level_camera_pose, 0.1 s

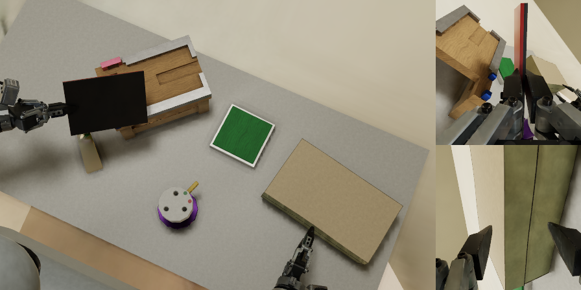R 204 1282 106, 38 42 82, -18 91 -38, 59. L -303 1119 362, 93 25 25, 35 -68 -64, 5. Camera 1380, 0 97 24, 100 0 0
R551821276538542582482591462059 L424780340593525525535432436005

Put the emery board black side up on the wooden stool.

R551821276539542582482591462060 L418787343594521528531414460000
